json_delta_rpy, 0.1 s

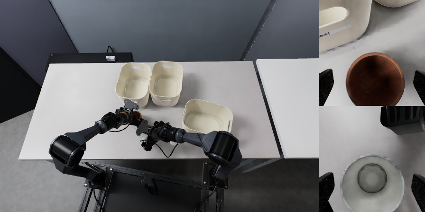R 183 33 83, 22 39 -89, 87 -49 0, 98. L 302 114 76, 48 -29 -83, -52 -85 0, 99. Camera -139 -33 1045, 46 1 -89, -1 -100 -2

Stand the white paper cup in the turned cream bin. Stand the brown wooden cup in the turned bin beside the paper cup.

{"right": {"rotation": {"roll": -0.1, "pitch": -0.1, "yaw": 0.0}, "grip": 0.95}, "left": {"grip": 0.95}}
